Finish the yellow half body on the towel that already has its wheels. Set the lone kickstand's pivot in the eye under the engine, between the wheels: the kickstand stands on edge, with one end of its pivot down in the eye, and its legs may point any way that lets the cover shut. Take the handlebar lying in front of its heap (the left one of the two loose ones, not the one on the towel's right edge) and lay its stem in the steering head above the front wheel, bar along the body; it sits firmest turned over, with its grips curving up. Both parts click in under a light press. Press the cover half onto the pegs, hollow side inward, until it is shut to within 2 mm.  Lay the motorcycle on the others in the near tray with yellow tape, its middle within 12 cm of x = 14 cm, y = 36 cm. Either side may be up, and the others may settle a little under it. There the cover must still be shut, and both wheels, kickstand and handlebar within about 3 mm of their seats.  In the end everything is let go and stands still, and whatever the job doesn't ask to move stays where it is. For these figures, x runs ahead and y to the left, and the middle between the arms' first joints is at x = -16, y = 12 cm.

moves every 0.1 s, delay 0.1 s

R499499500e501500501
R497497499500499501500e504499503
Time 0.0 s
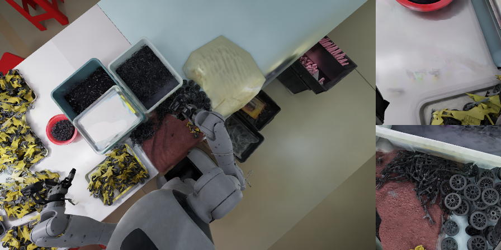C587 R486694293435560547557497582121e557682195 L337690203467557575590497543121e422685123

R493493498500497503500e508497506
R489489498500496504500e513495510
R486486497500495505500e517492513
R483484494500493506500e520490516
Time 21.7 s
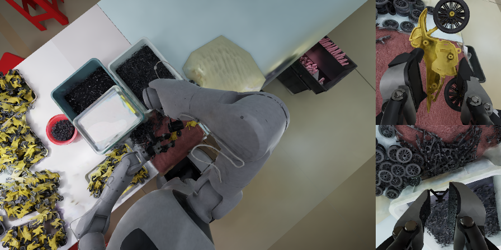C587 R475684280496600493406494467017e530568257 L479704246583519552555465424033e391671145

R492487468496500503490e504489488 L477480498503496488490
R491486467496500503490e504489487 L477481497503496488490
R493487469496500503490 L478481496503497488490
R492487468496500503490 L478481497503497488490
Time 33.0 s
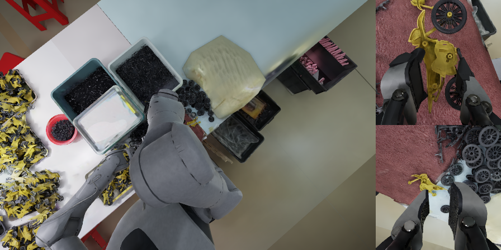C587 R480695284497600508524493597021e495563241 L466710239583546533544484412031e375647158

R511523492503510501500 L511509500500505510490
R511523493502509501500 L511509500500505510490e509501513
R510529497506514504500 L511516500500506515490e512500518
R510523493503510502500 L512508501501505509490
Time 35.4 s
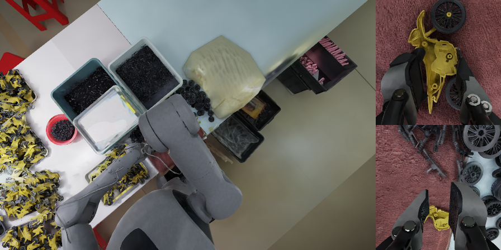C587 R491723281495595531567480571021e491584259 L474733240564573522534498406030e387651172

L501502498
L501502498
L501502498
L501502498
L500502499
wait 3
R501502501499494501500 L500501499499500500514
R502504501498488501500 L500501499499500500509
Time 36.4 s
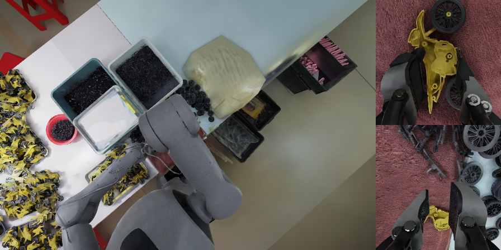C587 R491723281494595531566480572021e491584260 L474734240565573521534498406031e388651172

R505506502498487501500 L500501499500500500515
R504506503498487501500 L500498501500500500508
R504506503498487501500 L501498502500500500513
R504505503498487501500 L502498503501499500509
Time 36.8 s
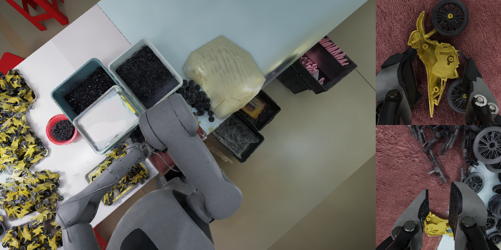C587 R491726281486596526551484584021e490586261 L474734239564574520533497406047e388652172

R505506502498487501500 L504498504501499499506
R504506503498487501500 L506499504
R505506502498487501495 L506498504
R504506503498487501495 L506498503
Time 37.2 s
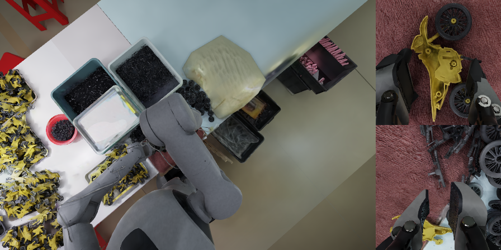C587 R492728282478596519531488594019e489590262 L475734240564573521534498406054e389652173

R505506502498487501500 L502494502
R504506503498487501500 L499490500
R504504501499493500500 L497488500
R503501501 L495488501
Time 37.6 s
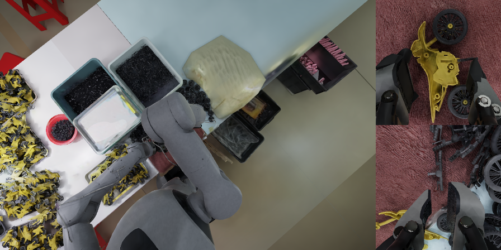C587 R493730282474596513516491598016e489593263 L476732239565573521533497406054e388651173

L495483501
L494480502
L495482502
L496485502
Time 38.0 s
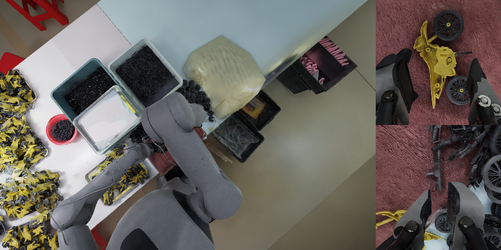C587 R493730283474596513515491598016e489593264 L474727239565573521533497406054e385649172

L497487502
L497488503
L497490502
L498491502
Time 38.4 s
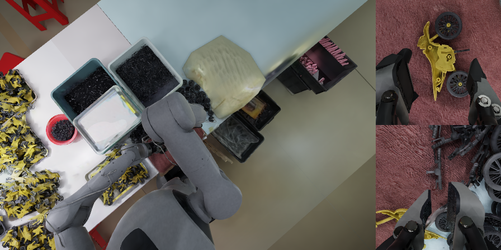C587 R493730282474596513515491598016e489593264 L473723239565573521533497406054e383647171

L498491502e498501497
L498491502e498502497
L499492501
L499494500
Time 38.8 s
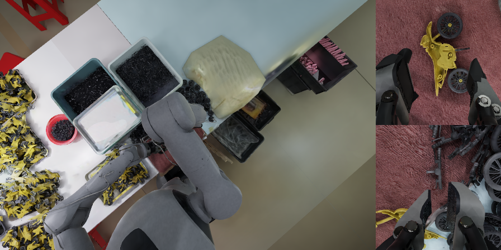C587 R493730282474596513515491598016e489593264 L472720239564574521534498406054e382647170

L499496501
L499497502
L500497501
L500497501
L500497502
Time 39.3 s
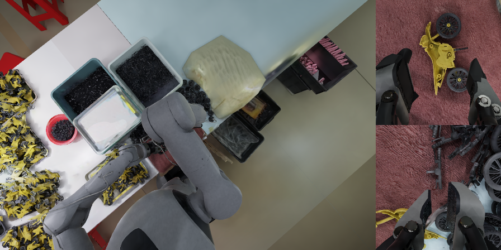C587 R493730282474596513515491598016e489593264 L472720239565573521534497406054e382646170

L499498502
L500499501
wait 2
R500504501
R500506501500500501500
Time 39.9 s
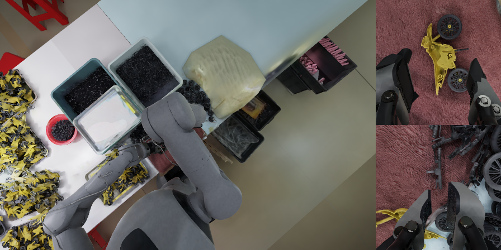C587 R493730282474596513515491598016e489594264 L472719239565573521534498406054e382646170

R500507501
R500506500500499501500
R499506500
R500506500
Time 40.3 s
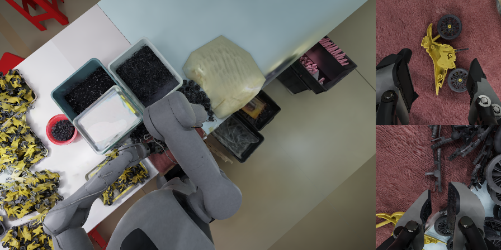C587 R493733283473596513515491599016e489596265 L472719239565573521534498406054e382646170

R499505500
R499505500
R499503500
hold
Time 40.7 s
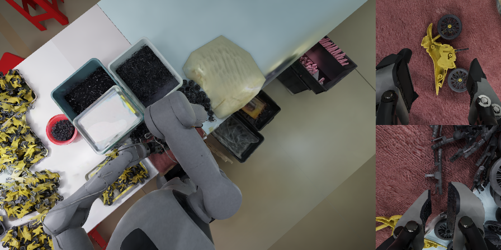C587 R494734283473596512514491599016e489598266 L472719239565573521534498406054e382646170

hold
hold
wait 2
R498501501
R498502501
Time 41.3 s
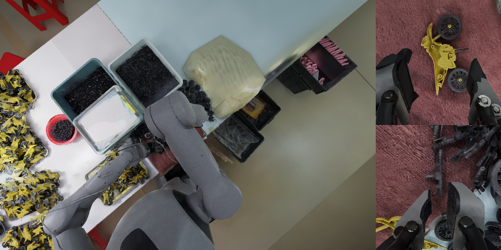C587 R493734283473595513514491599016e489598266 L472719239565573521534498406054e382646170

R499501500500500500484
R501501499500500500484
R501500499500500500495
hold
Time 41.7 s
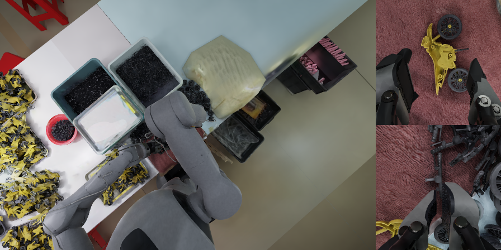C587 R493735283472595513514491599005e489598266 L472719239565573521534498406054e382646170

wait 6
R500491500 L497497499499495494500
R500481500 L494493499498490488500
R497478499497502502496 L490493497497488486493
R494479497495503504496 L492493497497488485493
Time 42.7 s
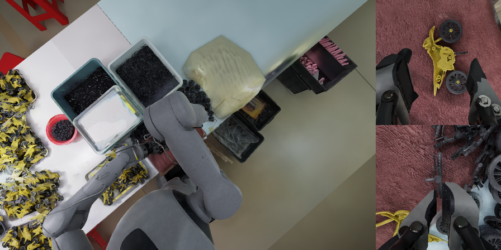C587 R493730281472596510516494599005e491593265 L471716240571564528543491410052e379649164

R492482494491505506496 L492493497498488485492
R490485491487507508496 L491493497498488485495
R489487492487508508496 L491492497497488485493
R489487492487508508500 L492493498497488485495
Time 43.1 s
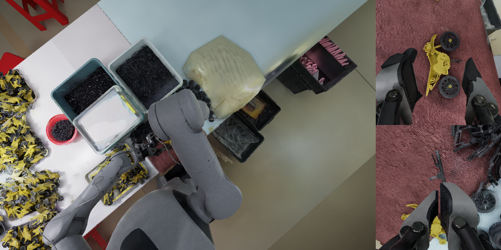C587 R489723276464593496524513596000e496588265 L468712239578548539554477419043e376653154

R489487491486508509500 L492493498497488485493
R490487491487508509500 L492493497497488485495e501514472
R500500500500500500500 L500500500500500500500
R500500500500500500500 L500500500500500500500
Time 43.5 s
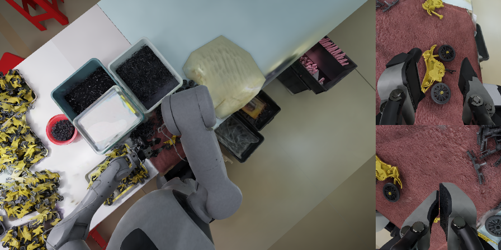C587 R487720273455588486530529591000e502587267 L466710239580538547559466427037e376656146

R496497495496501502500 L499494503501498497500
R498498500 L497502498
R498499503
R498499502
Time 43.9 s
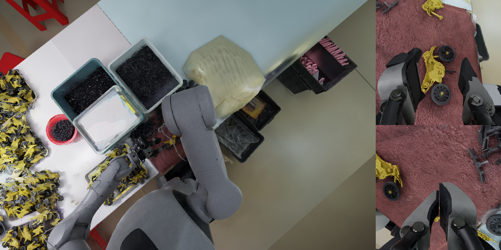C587 R487720271455588484530531590000e502587267 L466709239580536548559466427036e376657145

R499499502
R500502506504494498514 L491500492500500500480
R501505510508489496506 L482498486500500500480
R501506510509486495505 L478498483500500500486
R502506509508486494500 L479498484
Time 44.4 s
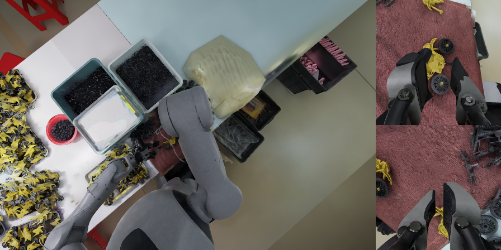C587 R487721274460590487521524595006e500587266 L461709236580536548559466427018e374655142

R502506510508486494500 L479498484
R501506510508486494500 L479497484
R501506509508486495506 L480497484e494495478
R501505508507488496506 L482498486e496496480
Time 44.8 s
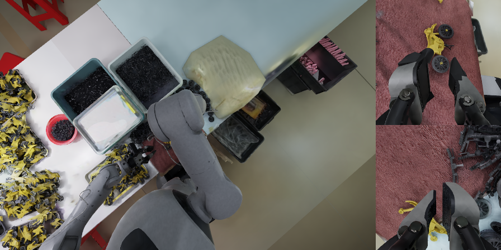C587 R488723278470595491503511599007e494588263 L453708229580536548559466427015e370652135

R501504505505491496500 L487499490
R501505506506490496500 L494499495
R501507507508488495500 L499499498
R500505503505492497500 L500499500
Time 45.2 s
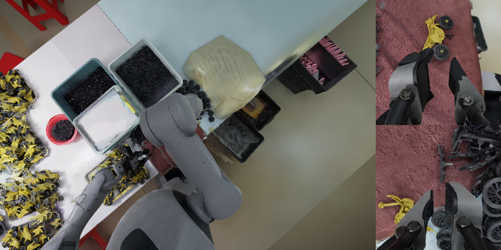C587 R489725281476597496489501599011e489589262 L448708226580537548560466427015e369650130

R499506499501497499500 L500499500
R500507500
R499507501
R499507501
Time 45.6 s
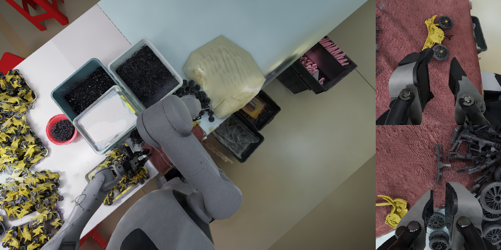C587 R489728282479598497484499599011e487591261 L448708226580536548559466427015e369650130

R499507500
R500506500
R500505501
R500503501
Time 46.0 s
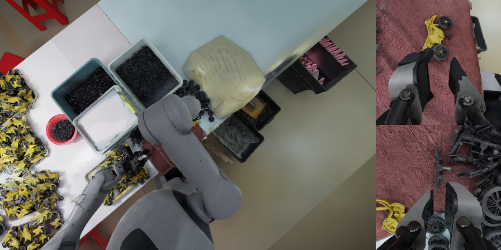C587 R489730282479598497484499599011e487593262 L448708226580536548559466427015e369650130

hold
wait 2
R499505500
R500508499
R501506498
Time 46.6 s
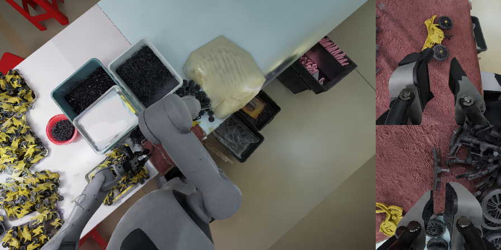C587 R489731282478598498484499599011e487594263 L448708226580536548559466427015e369650130

R501505499
R500506500
R500506499
R500504499
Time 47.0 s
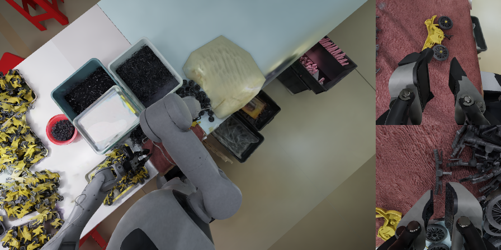C587 R489734281479598497484499599011e487596264 L448708226580536548559466427015e369650130

R500503499
R500503500
R500504500
R500504500
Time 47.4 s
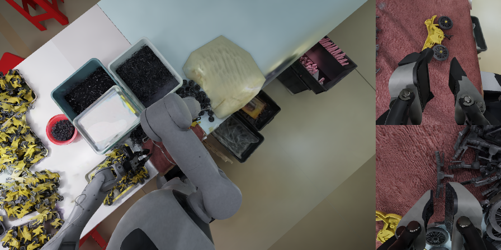C587 R489735281478598497484499599011e487597264 L448708226580536548559466427015e369650130

R500503500
R500503500
R500503500
R500503500
R500503500
R500503500
R500503500
R500503500
R500503500
R500503500
R500503500
R500503500
R500503500
R500503500
R500502500500500499488
R500502500500500499488
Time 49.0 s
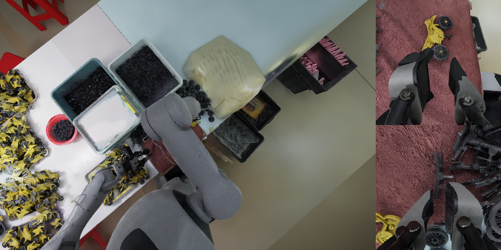C587 R489735281478598497484500599007e487598264 L448708226580536548559466427015e369650130

R501501501500500499494
R500501501500500500494
R500501501500500500494
hold
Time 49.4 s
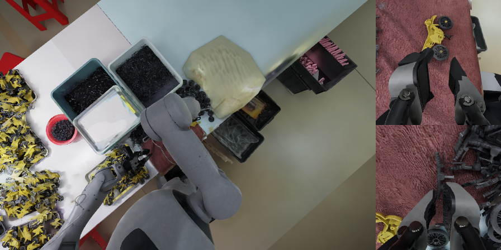C587 R489735281479598497484500599007e487597264 L448708226580536548559466427015e369650130

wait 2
R501493500
R501486500
R498483498500503500494
R496484495500506500494
R493489488500512500494
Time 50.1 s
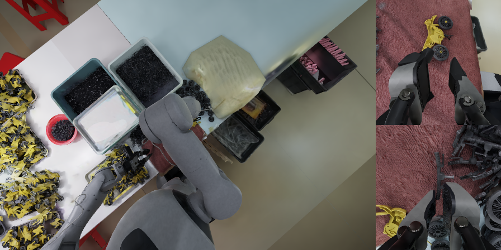C587 R489731281479598498487500599007e487593263 L448708226580536548559466427015e369650130

R490493483500517500494
R488494479500518500494
R488494479500518500494
R489494479499518500494
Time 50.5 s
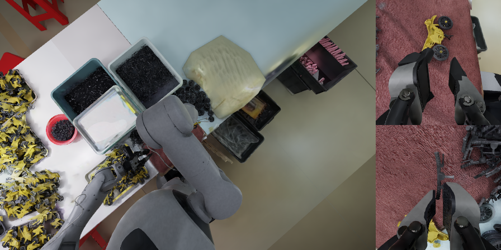C587 R485728274479598505517499599007e488588260 L448708226580536548559466427015e369650130

R489495480499518501494
R489496483500518501494
R490497484499518500494
R492499488499518500494
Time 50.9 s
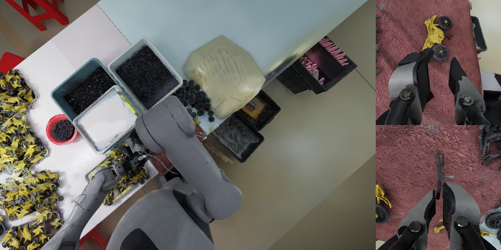C587 R481726268481598510540499592007e488585259 L448708226580536548559466427015e369650130

R493500491500519501494
R494500492500519501494
R494500492499518501494
R494501493499518501494
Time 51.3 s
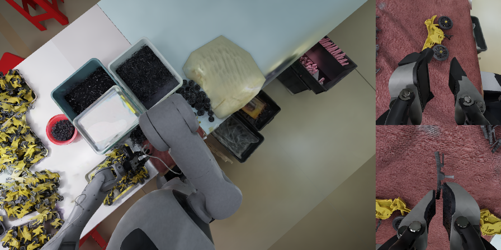C587 R479726265484598515565499576007e491585260 L448708226580536548559466427015e369650130

R494501493500518501494
R494502492500518500494
R494502492499519500494
R493501493499519501494
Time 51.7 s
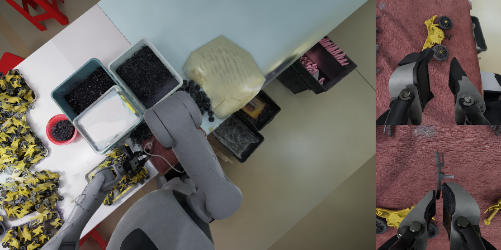C587 R477727262490598519585499552007e493587263 L448708226580536548559466427015e369650130

R493501495500518501494
R494501494500518501494
R494502494500518501494
R494502494500518500494
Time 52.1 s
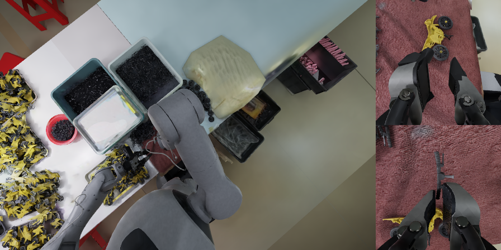C587 R476727261494598521596500530007e494589265 L448708226580536548559466427015e369650130

R493502494500519500494
R493501494500519501494e505510507
R494501495500518501494e506510507
R494502494500518501494
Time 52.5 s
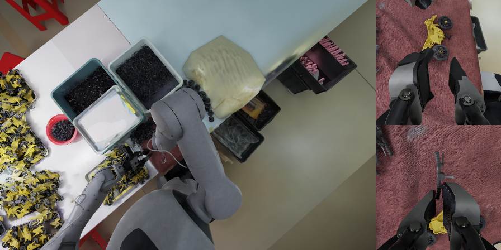C587 R474728258501597522600500498007e495593267 L448708226580536548559466427015e369650130

R493502494500519501494
R493502494500519500494
R493501495500518500494
R494502495500518501494
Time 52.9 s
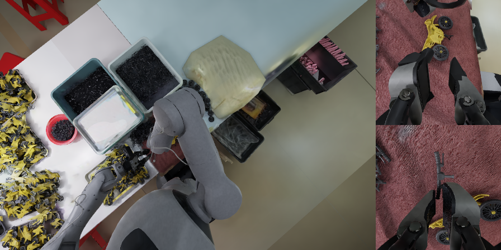C587 R472728256506597521596500473007e495597268 L448708226580536548559466427015e369650130

R495502496500519501494
R495504496500517500494
R495505497500515500494
R497509498500508500494e505517507
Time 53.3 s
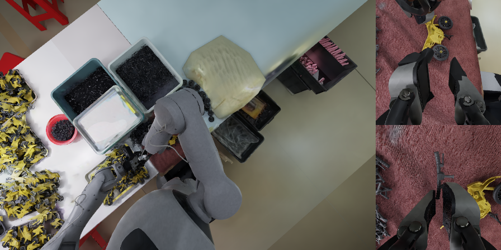C587 R470729254511598519586500449007e495600270 L448708226580536548559466427015e369650130

R498510499e505517506
R500510498
R500505499
R500504500
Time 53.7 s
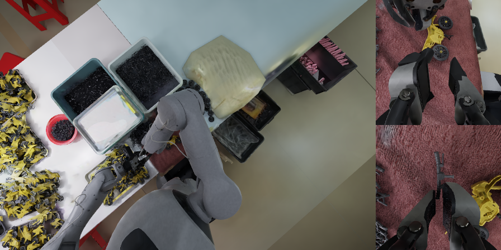C587 R470733253512598518584500445007e496606271 L448708226580536548559466427015e369650130

R500505501
R500506501
R500505500
R500504500e502507502
